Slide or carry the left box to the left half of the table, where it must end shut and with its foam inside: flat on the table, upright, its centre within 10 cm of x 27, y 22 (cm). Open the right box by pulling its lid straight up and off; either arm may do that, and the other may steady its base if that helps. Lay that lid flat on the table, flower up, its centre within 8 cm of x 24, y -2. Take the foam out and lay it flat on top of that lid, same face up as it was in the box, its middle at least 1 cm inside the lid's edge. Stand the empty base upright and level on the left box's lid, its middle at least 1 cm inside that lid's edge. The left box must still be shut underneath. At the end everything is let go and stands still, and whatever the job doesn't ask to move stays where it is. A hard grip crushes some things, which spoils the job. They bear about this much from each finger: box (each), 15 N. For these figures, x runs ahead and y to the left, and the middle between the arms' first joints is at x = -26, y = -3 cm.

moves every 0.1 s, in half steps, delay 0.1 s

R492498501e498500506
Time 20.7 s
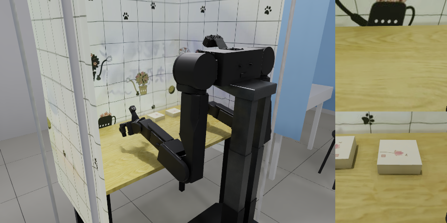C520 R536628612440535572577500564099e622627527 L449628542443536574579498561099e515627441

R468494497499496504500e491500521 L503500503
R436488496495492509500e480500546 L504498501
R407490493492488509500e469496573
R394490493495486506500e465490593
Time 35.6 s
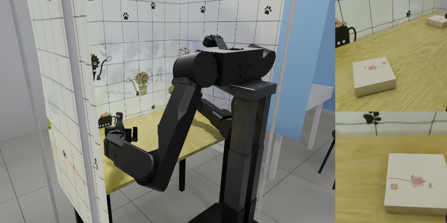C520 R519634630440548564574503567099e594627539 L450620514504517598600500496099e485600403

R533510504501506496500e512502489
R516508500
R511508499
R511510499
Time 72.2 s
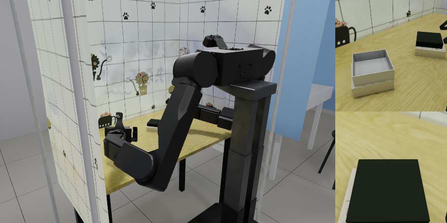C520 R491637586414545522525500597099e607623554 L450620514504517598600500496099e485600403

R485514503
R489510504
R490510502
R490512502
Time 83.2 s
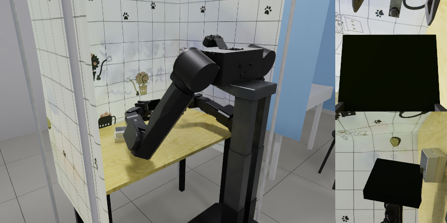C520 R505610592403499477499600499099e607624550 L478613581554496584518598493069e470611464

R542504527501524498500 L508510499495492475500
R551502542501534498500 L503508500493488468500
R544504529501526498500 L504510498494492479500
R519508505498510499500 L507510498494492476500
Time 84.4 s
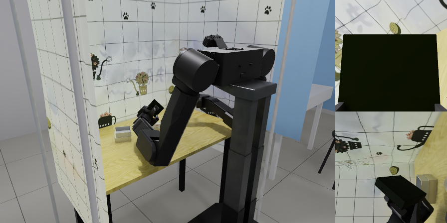C520 R516610600400500499500600500099e614626542 L479620582528491596575564484069e487621462

R497500497 L504514498491486464500
R497500497 L503514497480488473500
R497500497 L503518497469490484500
R497500497 L500506497468492492500
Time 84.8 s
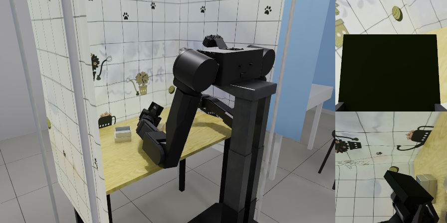C520 R516610600400500499500600500099e614626542 L480624582519501598588545483069e494624462

R497500497 L501504498468492492500
L504502501469492490500
L500500503471494491500
L499502504470494493500
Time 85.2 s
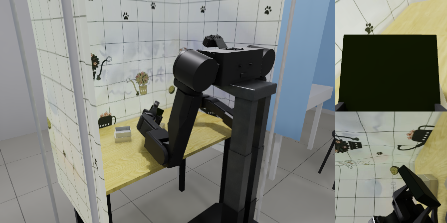C520 R515610599400499499499600499099e613626542 L482629581515527595591534476069e497625465

L495500506468492492500
L498494509471492491500
L500498510470494493500
L496500507468494492500
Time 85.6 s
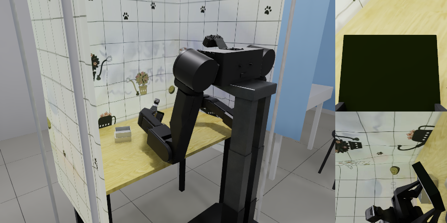C520 R515610599400499499499600499099e613626542 L482632581513552585593522472069e501625471

L495502509468492492500e491490539
L501510508468492489500e486488535
L503518503462496492500
L505520504464496491500
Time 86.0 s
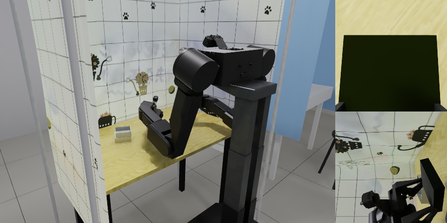C520 R515610599400499499499600499099e613626542 L481633580512571570596510473069e500623479

L511516512468496489500
L510520510481498492500e474486515
L505520509495500496500e464492491
L495530493495502503500
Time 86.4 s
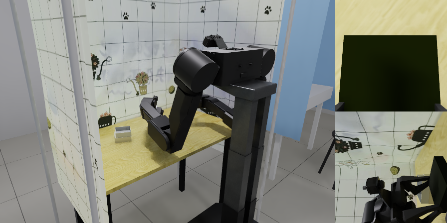C520 R515610599400499499499600499099e613626542 L484636582516581557596499474069e499621485

L488528490
L494524495
L497524495e479496485
L497526495e474496484
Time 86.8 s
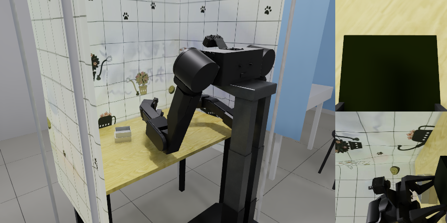C520 R515610599400499499499600499099e613626542 L483639583515581557596500474069e496620483

L493524489
L492512494
L497506497
L497506497
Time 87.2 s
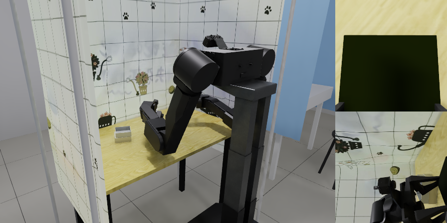C520 R515610599400499499499600499099e613626542 L483641582516581556596500473069e493620482

L497506497
L497506497
L497504497
L497504497
L497502497
hold
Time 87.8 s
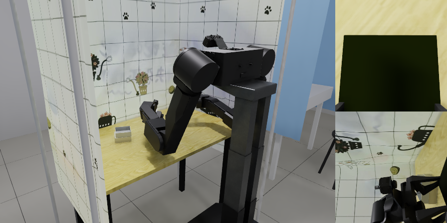C520 R515610599400499499499600499099e613626542 L483641582516582556596500474069e493620482

hold
hold
L500500500500500500531
L500500500500500500531
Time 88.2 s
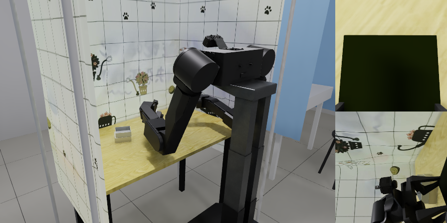C520 R515610599400499499499600499099e613626542 L483642582515582556596500474074e493620482

L498500499500500500520
hold
hold
hold
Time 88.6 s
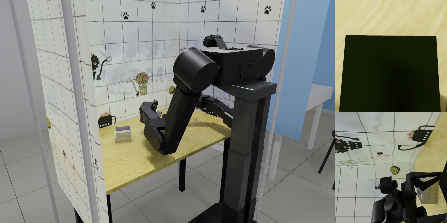C520 R515610599400499499499600499099e613626542 L483642582515582555596500474098e493620481

hold
L498466480504498498500
L495432462507498498500
L491424448517496501500
L485450436518494500500e492514426
L488472430513494497500e487510419
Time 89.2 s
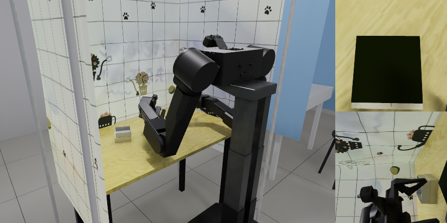C520 R515610599400499499499600499099e613626542 L483631576517578560597499474098e493621477

L487486450505496504500
L503478468508498499500
L509476474511498496500
L506482468508498496500e487498456
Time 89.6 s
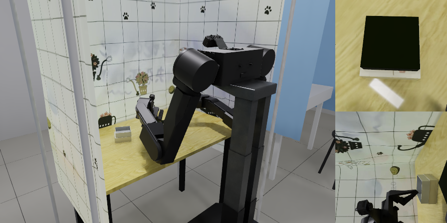C520 R515610599400499499499600499099e613626542 L480627566515575565597501476098e490622466

L497486472505498497500e477494455
L491492470502500504500
L507492482
L513492485504500498500
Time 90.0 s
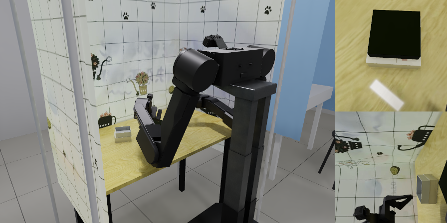C520 R515610599400499499499600499099e613626542 L478625561514573567598501479098e487621459

L506490487504498498500e486494473
L507490485505498497500e481492469
L502496478
L505498488
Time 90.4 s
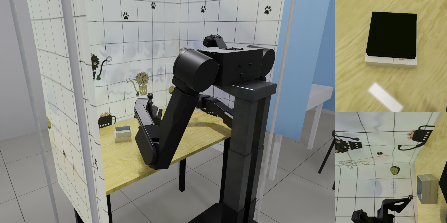C520 R515610599400499499499600499099e613626542 L478623559514571569598501480098e486620456

L511500496
L508500496
L508500496
L507500498
L507500498
L507500498
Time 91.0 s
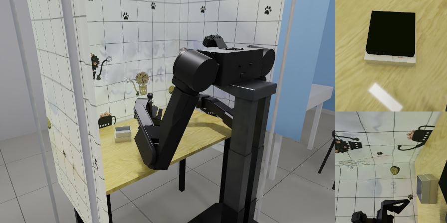C520 R515610599400499499499600499099e613626542 L478623558514571569598501480098e485620455

L506500499
hold
hold
hold
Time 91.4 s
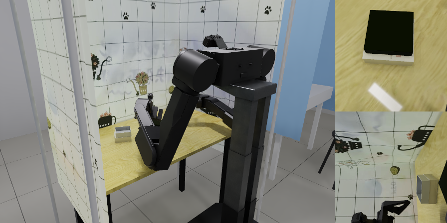C520 R515610599400499499499600499099e613626542 L479623558514571569598500479098e486620454

hold
hold
hold
hold
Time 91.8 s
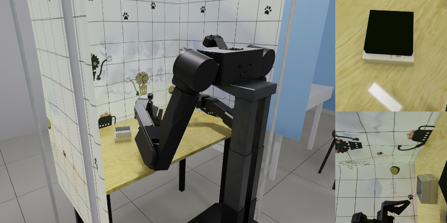C520 R515610599400499499499600499099e613626542 L479623558514571569598500479098e486620454

hold
hold
hold
hold
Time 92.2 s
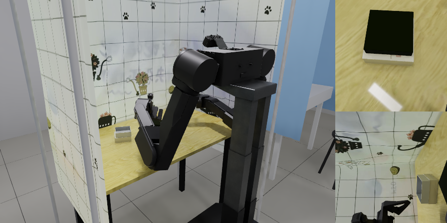C520 R515610599400499499499600499099e613626542 L479623558514571569598500479098e486620454

hold
hold
hold
hold
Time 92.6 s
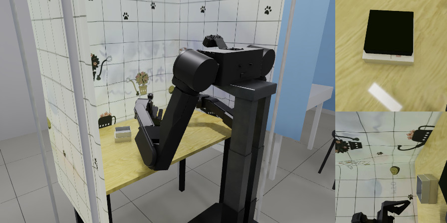C520 R515610599400499499499600499099e613626542 L479623558514571569598500479098e486620454

done
